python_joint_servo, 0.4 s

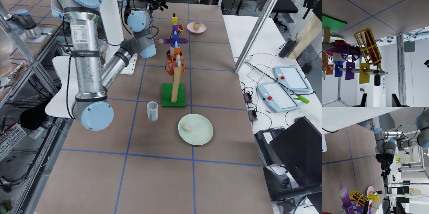R joints 46 -85 136 -23 129 -63, 285 -167 503, 6 92 -39, 16 38 91, 50. L joints -5 -80 -124 -187 -46 168, 350 238 368, 74 -66 -15, 66 75 0, 45. Camera 406 -1129 996, -2 57 -82, 100 7 2
right.servo_j([0.810, -1.479, 2.368, -0.409, 2.248, -1.097])
right.gripper.move(0.050)
left.servo_j([-0.095, -1.390, -2.170, -3.258, -0.796, 2.929])
left.gripper.move(0.045)

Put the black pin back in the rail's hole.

finish()
